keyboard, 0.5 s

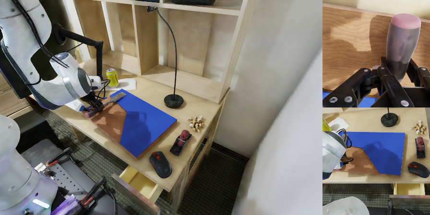R -350 566 645, 7 96 25, -84 -8 53, 34. Camera 616, -1 65 76, 100 1 0

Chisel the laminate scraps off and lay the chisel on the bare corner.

> x34
